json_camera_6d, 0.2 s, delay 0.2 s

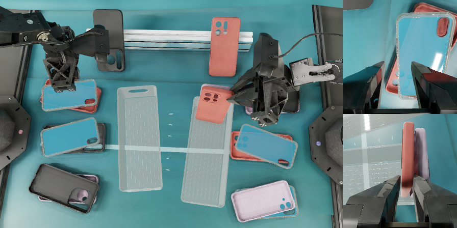R 137 -41 675, -73 18 66, 17 -89 43, 11. L -250 -107 777, 1 29 96, 11 95 -29, 28. Camera 790, -2 -28 -96
{"right": {"position": [0.137, -0.041, 0.675], "rotation": [-0.666, -0.421, -0.615, 0.165, -0.888, 0.429], "gripper": 0.011}, "left": {"position": [-0.250, -0.107, 0.777], "rotation": [0.994, -0.108, 0.021, 0.110, 0.951, -0.290], "gripper": 0.028}}

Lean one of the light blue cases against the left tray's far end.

{"right": {"position": [0.137, -0.041, 0.675], "rotation": [-0.666, -0.421, -0.616, 0.164, -0.888, 0.429], "gripper": 0.000}, "left": {"position": [-0.254, -0.102, 0.790], "rotation": [0.994, -0.108, 0.022, 0.110, 0.952, -0.285], "gripper": 0.029}}
